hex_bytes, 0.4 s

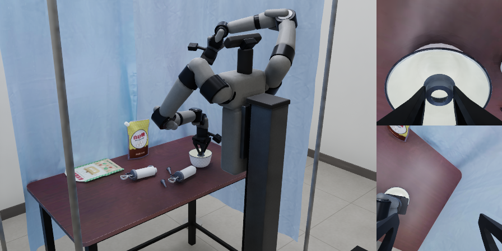R 69 423 1964, -35 84 41, 28 -33 90, 89. L 69 832 1890, -1 100 1, -48 1 -88, 31. Camera 907, 0 34 94, 100 0 0

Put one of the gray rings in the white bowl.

8008008008008008000327FA81E9A57F08057FBFFF
